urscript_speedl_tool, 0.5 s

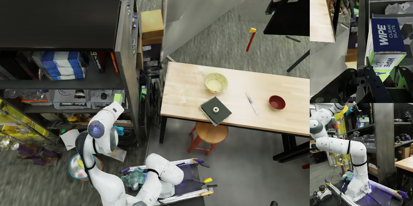R -205 1008 483, 6 75 66, -100 1 8, 29. Camera 1564, 1 89 45, 100 -1 0

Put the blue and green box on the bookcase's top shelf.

speedl(in_tool([-0.099, 0.062, 0.041, 0.00, 0.00, 0.00]), a=5)
rq_move(254)
